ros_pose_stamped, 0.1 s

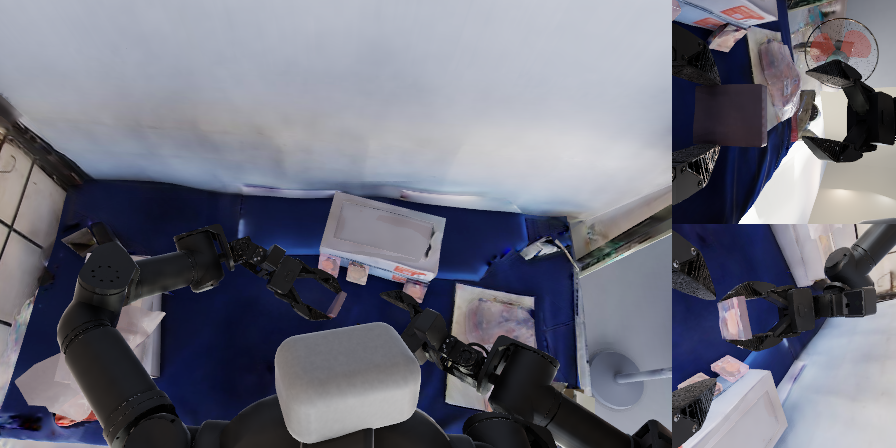R 284 -62 227, 49 71 -51, 82 -58 -1, 78. L 303 14 155, -38 -86 -32, -91 41 0, 55. Camera 66 7 1240, 38 1 -93, 5 -100 1
right_pose: {position: {x: 0.2835, y: -0.0621, z: 0.2271}, orientation: {x: -0.772, y: -0.398, z: -0.438, w: 0.231}}
right_gripper: {position: 0.0779}
left_pose: {position: {x: 0.3032, y: 0.0136, z: 0.1551}, orientation: {x: 0.443, y: -0.682, z: 0.317, w: 0.487}}
left_gripper: {position: 0.0554}

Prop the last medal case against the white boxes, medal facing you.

right_pose: {position: {x: 0.2842, y: -0.0539, z: 0.2282}, orientation: {x: -0.765, y: -0.410, z: -0.438, w: 0.235}}
right_gripper: {position: 0.0780}
left_pose: {position: {x: 0.3079, y: 0.0089, z: 0.1552}, orientation: {x: 0.425, y: -0.677, z: 0.321, w: 0.508}}
left_gripper: {position: 0.0145}
